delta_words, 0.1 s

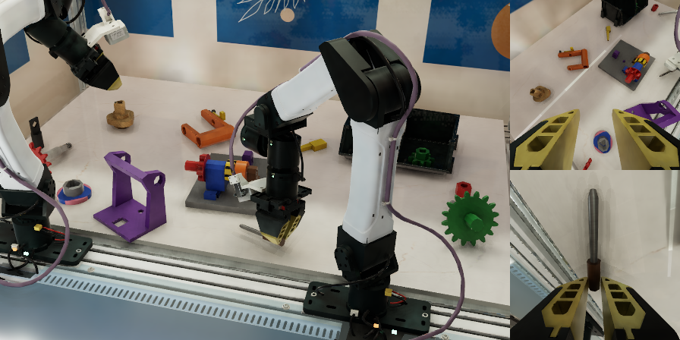R 43 728 959, -4 98 -19, 61 18 77, 15. L -280 527 1206, 60 74 30, 44 0 -90, 40. Camera 756, 0 52 85, 100 0 0

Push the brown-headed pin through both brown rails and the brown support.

R right 3 up 24 near 3 tipaway 0 close 15 L right 0 open 1
